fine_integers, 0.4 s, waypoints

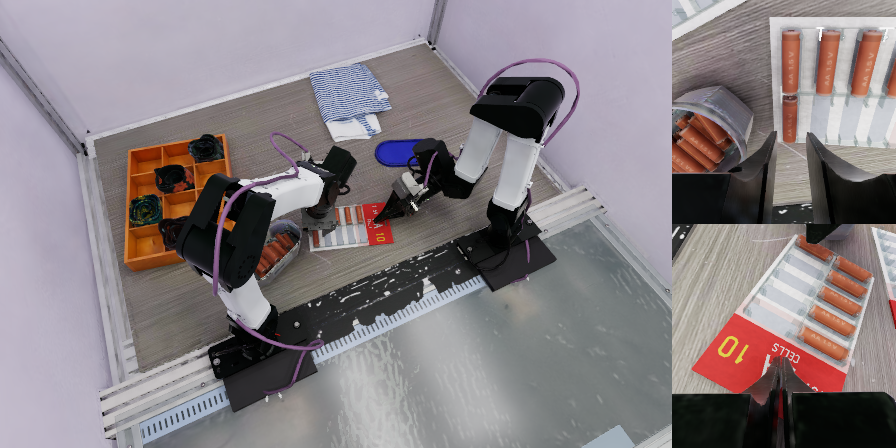R 165 -65 21, -7 96 -27, 96 14 25, 0. L 193 91 44, 38 -3 -93, -30 -95 -9, 23. Camera -265 248 873, 47 -21 -86, -42 -91 0
16521,-6496,2071,-11743,-16518,-11895,0,19252,9079,4417,-30173,4856,-6003,2316

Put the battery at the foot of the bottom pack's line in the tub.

15134,-7760,-256,-12769,-16259,-10955,0,19283,9091,4251,-30106,5047,-5967,2279
